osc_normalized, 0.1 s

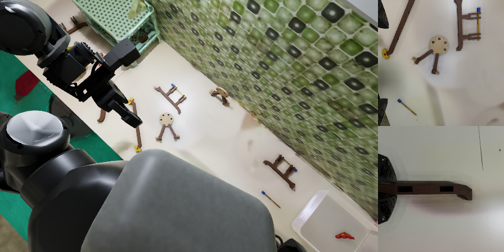R 128 -243 14, 2 25 -97, 100 -10 -1, 16. L 148 251 241, 6 -34 -94, -17 -93 33, 92. Camera 160 37 851, 11 10 -99, 67 -74 0

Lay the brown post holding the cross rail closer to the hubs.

[0.002, 0.002, 0.032, 0.000, 0.000, 0.000, 1.00, 0.000, 0.000, 0.000, 0.000, 0.000, 0.000, -1.00]
